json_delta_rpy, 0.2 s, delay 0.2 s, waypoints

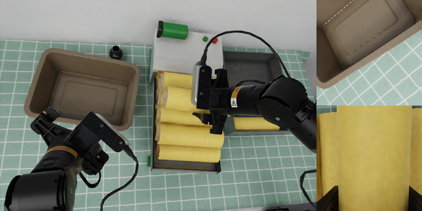R 334 1 226, 32 27 -91, 95 -11 30, 54. L 266 289 234, 53 -1 -85, -61 -70 -37, 100. Camera 156 206 733, 31 -19 -93, -7 -98 17

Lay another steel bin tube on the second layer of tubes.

{"right": {"position": {"x": 2.0, "y": -3.2, "z": -21.0}, "rotation": {"roll": -2.9, "pitch": 1.6, "yaw": 0.5}, "grip": 0.42}, "left": {"position": {"x": -0.5, "y": 0.3, "z": -0.3}, "rotation": {"roll": 0.4, "pitch": 0.4, "yaw": -0.8}}}
